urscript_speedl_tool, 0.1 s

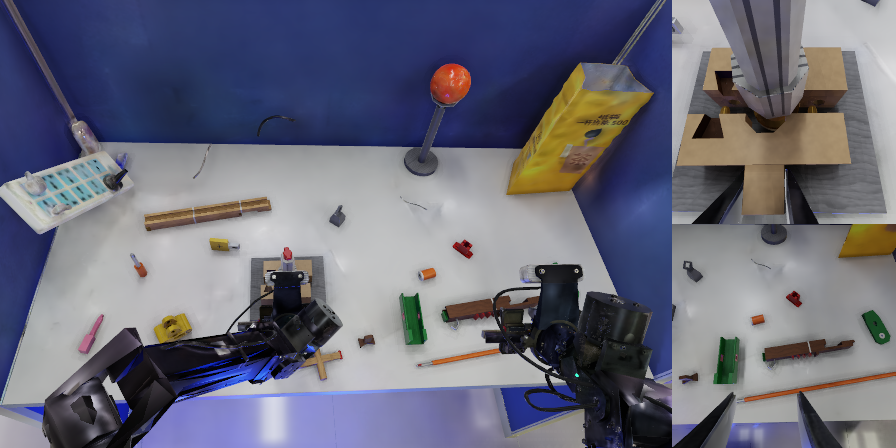R 320 609 253, -5 72 70, 100 1 6, 40. L -26 826 338, -8 70 71, 100 2 9, 22. Camera 853, 7 84 54, 100 -8 0

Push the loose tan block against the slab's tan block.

speedl(in_tool([0.000, 0.000, 0.000, 0.00, 0.00, 0.00]), a=5) # right
rq_move(136) # right
speedl(in_tool([0.003, 0.011, 0.005, -0.07, -0.01, -0.05]), a=5) # left
rq_move(224) # left
